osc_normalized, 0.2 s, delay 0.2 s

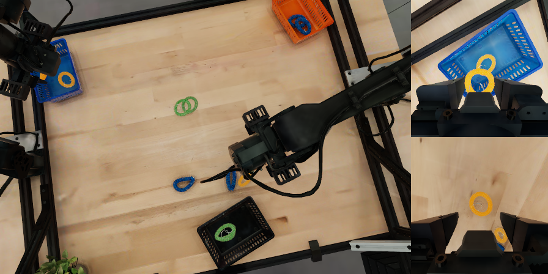R -85 -147 49, -2 0 -100, -97 -25 2, 66. L 209 353 92, 1 1 -100, 89 -46 0, 40. Camera -130 9 714, 15 -2 -99, -20 -98 -1

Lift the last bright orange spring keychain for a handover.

[-0.003, -0.008, -0.008, -0.002, -0.002, 0.005, -0.68, 0.000, 0.000, 0.000, 0.000, 0.000, 0.000, 1.00]
